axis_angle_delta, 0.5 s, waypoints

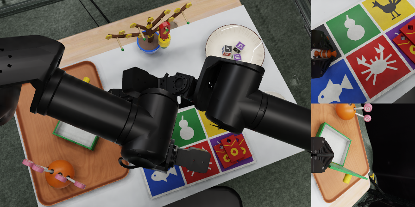R 354 165 135, 2 79 -62, 100 -2 0, 0. L 260 20 23, 25 -7 -97, -93 25 -26, 17. Camera 150 39 877, 26 0 -96, -1 -100 0

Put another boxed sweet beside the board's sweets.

right position: 0.0 0.0 0.0; rotation: 0.67 0.66 -0.36 0.1
left position: 0.1 -0.1 -0.1; rotation: 0.23 -0.97 -0.08 0.2; gripper: 3.2
